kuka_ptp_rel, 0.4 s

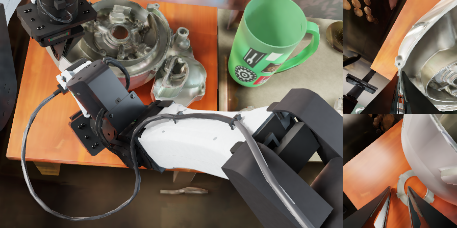R joints 45 100 43 2 4 4, 283 62 16, 46 37 -81, 64 -77 1, 35. L joints -16 127 111 -86 -3 -50, 369 113 83, -19 11 -98, 54 -82 -20, 7. Camera -5 3 697, 39 -11 -91, -4 -99 10

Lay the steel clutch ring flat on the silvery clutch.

R: PTP_REL {A1 -0.07, A2 0.19, A3 -0.04, A4 0.25, A5 -0.06, A6 -0.05}
R: GRIP(35.5)
L: GRIP(0.0)
